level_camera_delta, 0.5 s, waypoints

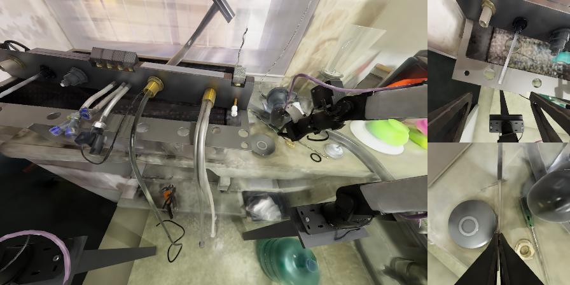R 299 391 359, -30 86 41, 81 0 58, 2. L -490 149 226, -5 89 45, 99 -2 14, 90. Camera 463, 5 80 60, 100 -6 0

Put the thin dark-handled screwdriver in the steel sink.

R493339499538499498498
